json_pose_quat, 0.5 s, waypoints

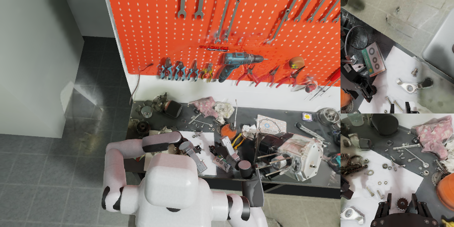R 374 -230 60, 67 46 -58, 57 -82 0, 43. L 308 -126 73, 9 -43 -90, -54 74 -41, 23. Camera -95 19 1207, 51 2 -86, 7 -100 1
{"right": {"position": [0.374, -0.230, 0.060], "rotation": [0.136, -0.849, -0.267, -0.436], "gripper": 0.043}, "left": {"position": [0.308, -0.126, 0.073], "rotation": [0.021, 0.285, -0.931, 0.226], "gripper": 0.023}}

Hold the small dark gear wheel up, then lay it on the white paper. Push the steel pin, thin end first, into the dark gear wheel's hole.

{"right": {"position": [0.364, -0.232, 0.050], "rotation": [0.139, -0.853, -0.275, -0.422]}, "left": {"position": [0.272, -0.147, 0.055], "rotation": [0.010, 0.146, -0.981, 0.125]}}
